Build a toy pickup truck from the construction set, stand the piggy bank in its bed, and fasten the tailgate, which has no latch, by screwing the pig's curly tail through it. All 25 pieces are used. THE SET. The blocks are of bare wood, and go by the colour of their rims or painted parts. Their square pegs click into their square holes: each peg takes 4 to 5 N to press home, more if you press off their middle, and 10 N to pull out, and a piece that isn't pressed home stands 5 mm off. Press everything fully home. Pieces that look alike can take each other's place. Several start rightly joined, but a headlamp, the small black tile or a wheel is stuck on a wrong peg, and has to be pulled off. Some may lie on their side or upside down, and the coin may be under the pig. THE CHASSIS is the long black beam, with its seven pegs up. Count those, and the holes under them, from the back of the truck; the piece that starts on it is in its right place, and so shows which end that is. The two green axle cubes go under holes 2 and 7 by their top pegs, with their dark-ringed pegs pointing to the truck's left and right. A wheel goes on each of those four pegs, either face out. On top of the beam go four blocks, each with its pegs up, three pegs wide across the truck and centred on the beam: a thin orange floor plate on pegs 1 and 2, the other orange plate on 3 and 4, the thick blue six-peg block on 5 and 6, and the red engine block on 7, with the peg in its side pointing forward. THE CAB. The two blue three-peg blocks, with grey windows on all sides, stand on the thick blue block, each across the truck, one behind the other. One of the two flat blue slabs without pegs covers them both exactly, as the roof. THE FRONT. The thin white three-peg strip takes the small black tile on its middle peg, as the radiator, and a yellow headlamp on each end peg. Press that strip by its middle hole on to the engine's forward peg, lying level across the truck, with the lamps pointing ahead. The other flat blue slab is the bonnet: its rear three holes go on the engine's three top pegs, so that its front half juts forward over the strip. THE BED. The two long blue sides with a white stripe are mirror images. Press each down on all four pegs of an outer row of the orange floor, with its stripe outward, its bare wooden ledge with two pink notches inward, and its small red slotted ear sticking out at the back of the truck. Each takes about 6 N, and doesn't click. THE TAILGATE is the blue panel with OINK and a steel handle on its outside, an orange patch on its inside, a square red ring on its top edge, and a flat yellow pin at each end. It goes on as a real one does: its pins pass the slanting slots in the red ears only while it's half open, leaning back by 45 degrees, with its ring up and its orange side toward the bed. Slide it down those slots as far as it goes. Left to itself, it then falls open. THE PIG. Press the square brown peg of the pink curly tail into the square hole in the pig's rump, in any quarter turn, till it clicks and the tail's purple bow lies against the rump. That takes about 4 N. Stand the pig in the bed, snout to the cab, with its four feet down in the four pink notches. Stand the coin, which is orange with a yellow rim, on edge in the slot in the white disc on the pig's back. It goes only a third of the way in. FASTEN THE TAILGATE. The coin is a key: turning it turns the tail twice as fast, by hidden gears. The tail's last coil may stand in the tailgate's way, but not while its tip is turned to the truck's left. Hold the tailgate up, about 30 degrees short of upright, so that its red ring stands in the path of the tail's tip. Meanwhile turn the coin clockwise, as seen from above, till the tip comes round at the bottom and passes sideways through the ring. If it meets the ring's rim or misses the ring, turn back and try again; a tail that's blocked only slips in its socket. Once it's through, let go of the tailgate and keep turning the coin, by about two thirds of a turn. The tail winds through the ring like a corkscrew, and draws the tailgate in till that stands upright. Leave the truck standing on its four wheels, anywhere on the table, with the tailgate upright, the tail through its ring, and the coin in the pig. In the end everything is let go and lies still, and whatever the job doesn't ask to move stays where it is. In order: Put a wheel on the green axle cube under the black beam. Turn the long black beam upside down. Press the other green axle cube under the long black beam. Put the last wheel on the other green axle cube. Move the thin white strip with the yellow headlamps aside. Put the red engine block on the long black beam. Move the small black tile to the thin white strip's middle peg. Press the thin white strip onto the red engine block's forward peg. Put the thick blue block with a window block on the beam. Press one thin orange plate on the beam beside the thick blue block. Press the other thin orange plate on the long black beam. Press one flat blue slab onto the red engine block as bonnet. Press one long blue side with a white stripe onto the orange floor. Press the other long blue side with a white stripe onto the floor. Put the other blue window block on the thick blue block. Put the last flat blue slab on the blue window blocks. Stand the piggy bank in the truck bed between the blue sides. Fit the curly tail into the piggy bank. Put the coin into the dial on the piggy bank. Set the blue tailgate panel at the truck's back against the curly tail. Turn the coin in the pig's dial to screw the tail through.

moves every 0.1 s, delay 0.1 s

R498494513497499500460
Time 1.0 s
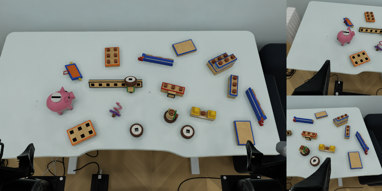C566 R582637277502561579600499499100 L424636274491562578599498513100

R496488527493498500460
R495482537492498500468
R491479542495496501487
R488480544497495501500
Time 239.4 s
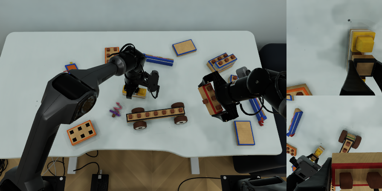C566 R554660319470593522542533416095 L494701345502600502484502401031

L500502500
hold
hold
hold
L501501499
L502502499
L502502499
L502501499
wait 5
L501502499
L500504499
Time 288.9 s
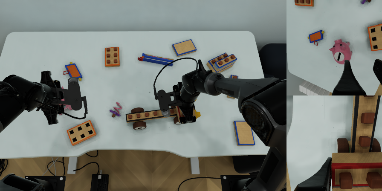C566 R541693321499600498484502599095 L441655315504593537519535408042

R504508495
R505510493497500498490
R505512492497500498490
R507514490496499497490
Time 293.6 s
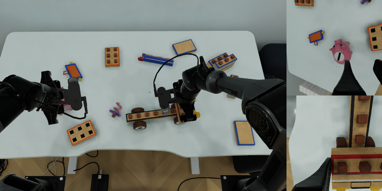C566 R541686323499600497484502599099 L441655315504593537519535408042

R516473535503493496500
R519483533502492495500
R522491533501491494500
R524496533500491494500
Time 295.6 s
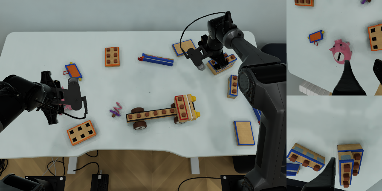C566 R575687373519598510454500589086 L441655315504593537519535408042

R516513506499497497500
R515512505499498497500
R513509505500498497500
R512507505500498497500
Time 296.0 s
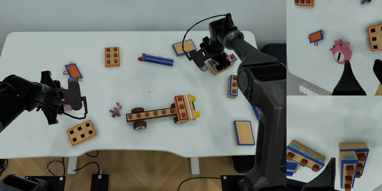C566 R578691374520597509453502588086 L441655315504593537519535408042

R511506505
R511507505
R511507504
R510505503
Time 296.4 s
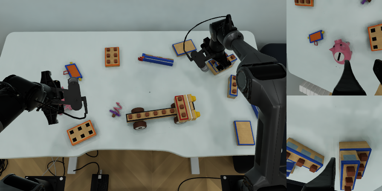C566 R580693375521597509452502588086 L441655315504593537519535408042

R508503502
R507501502
R506500501
R506500501
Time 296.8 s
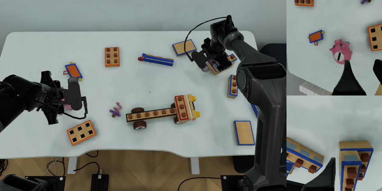C566 R581694376522597509452502588086 L441655315504593537519535408042

R506500501
R506500501
R506500501
R506499501
R506500500
R506500500
R506500500
R506500500
R506500500
R506500500
R505500500
R503500500
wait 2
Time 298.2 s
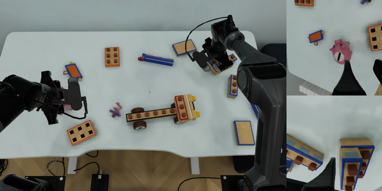C566 R582694376522597509452503587086 L441655315504593537519535408042

hold
R502508500
R504515500
R504514500
R504514500
R503514500
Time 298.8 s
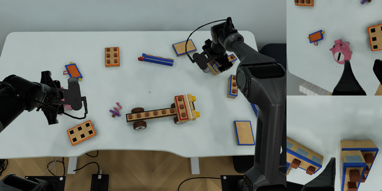C566 R583698377523597510451503587086 L441655315504593537519535408042

R503515499
R502511499
R502508500
R502508500
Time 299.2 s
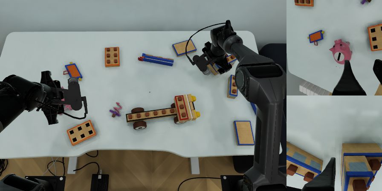C566 R583701377523597509451503587086 L441655315504593537519535408042

R502509500501500499500
R502509501
R502509501
R501507499
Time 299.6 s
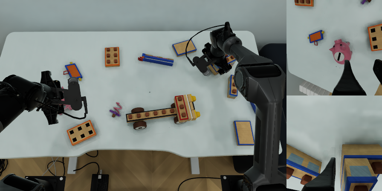C566 R584704377523597511450503586086 L441655315504593537519535408042

R501505498
R501502498
hold
R500501498
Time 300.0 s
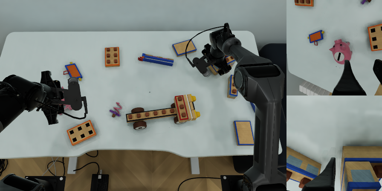C566 R584705378523597511450503586086 L441655315504593537519535408042

R500501498
R500501498
R500501498
R500502498
R500501498
R500501498
hold
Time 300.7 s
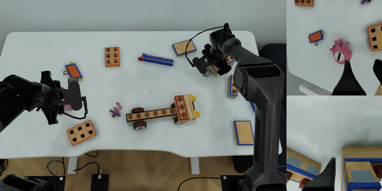C566 R584705377523597510451503587086 L441655315504593537519535408042

hold
hold
R500500500500501500460
R500500500500501500460
R500500500500500500460
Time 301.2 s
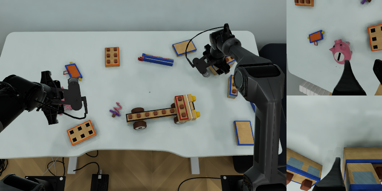C566 R584705377523597510451503587063 L441655315504593537519535408042

R500500500500500500460
R500500500500500500460
R500500500500500500460
hold
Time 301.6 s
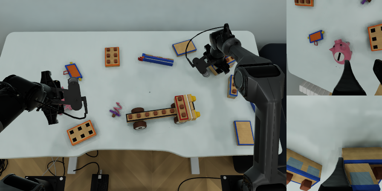C566 R584705377523597510451503587063 L441655315504593537519535408042

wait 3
R497487498500501500490
R494473496500502500490
R482471488500508501490
R472472483501514502490
R471480484501513502490
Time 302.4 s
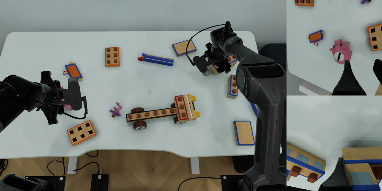C566 R582700374524597509458502591063 L441655315504593537519535408042

R468488480500515502490
R467491476500517502490
R475492481500514501490
R474494480500514501490
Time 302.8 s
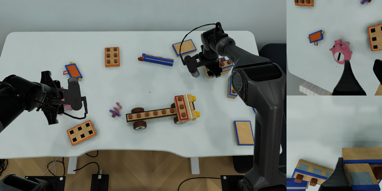C566 R573698367524597505474502596063 L441655315504593537519535408042

R475495480500514501490
R477495479500514501490
R479499482500512500490
R484501486500509500490
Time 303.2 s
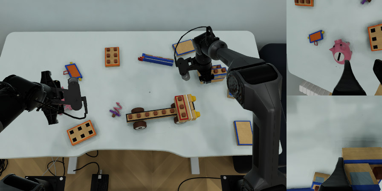C566 R567699361525597501487502599063 L441655315504593537519535408042

R487502489500507500490
R490502492501505500490
R490502494501504500490
R490501495501503500490
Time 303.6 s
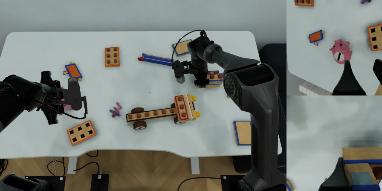C566 R565701357526597499495503600063 L441655315504593537519535408042

R491501496501503500490
R491502496501503500490
R493502497
R494501498
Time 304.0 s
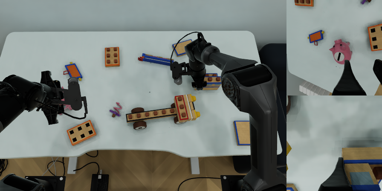C566 R563702355526597499499502600063 L441655315504593537519535408042

R495500499
R496499500
R496499500
R496498500
R496498500
R496499500
R497499500
R497498500
R496498500
R496498501
R497498501
R496498501
R496498501
R496498501
R497498501
R496498501
R497498501
R497498501
R498498501
R498498501
R498498501
R498498501
R498498501
R498498501
R498498501
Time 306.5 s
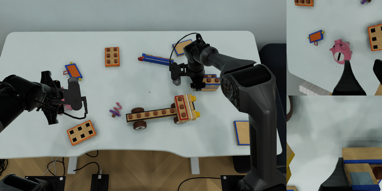C566 R562702355526597499499502600063 L441655315504593537519535408042

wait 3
R500502501
R501505501
R501508500499501500490
R500510500
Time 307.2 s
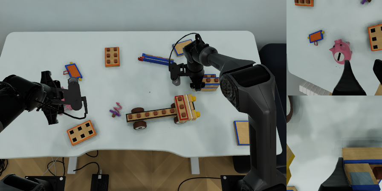C566 R562702355526597499498502600063 L441655315504593537519535408042

R499510501
R499509502
R499506502
R499503502
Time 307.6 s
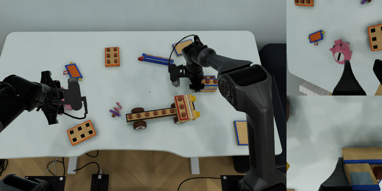C566 R562705355526596497499503600063 L441655315504593537519535408042

R499502502
R499502501
R499502501
R499502501
R499502501
R499502501
R500502501
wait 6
R500501500500501501515
R499501500500501501515
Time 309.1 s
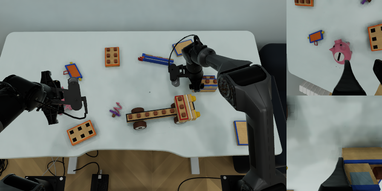C566 R562705355526596498499503600064 L441655315504593537519535408042

R499501500500501501513
hold
hold
hold
R500501498
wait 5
R497488499
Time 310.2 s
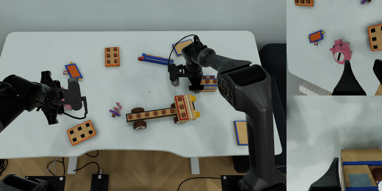C566 R561706356525597498499502600077 L441655315504593537519535408042

R493477499
R491463500
R491452500500499501500
R499447497499499506500
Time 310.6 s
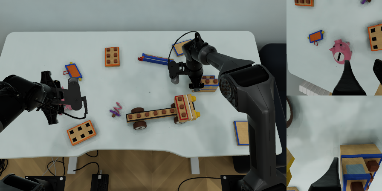C566 R560698356525597498501502600077 L441655315504593537519535408042

R508446493498498510500
R518456490498498514500
R527467486498498516500
R523487487499498513476
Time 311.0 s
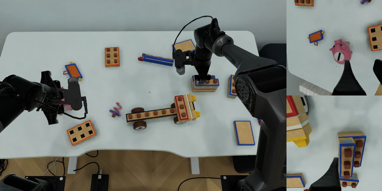C566 R564683354511599497501503600077 L441655315504593537519535408042

R514500492500498509476
R506507497501498505487
R503507498501498504500
R503506498501498503500
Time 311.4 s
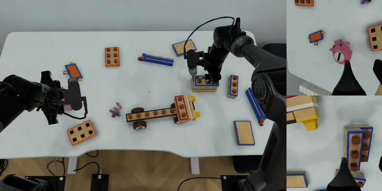C566 R567684352503600497500503600054 L441655315504593537519535408042

R505506498501498503500
R505506498501498502500
R504506499501499502500
R502503499
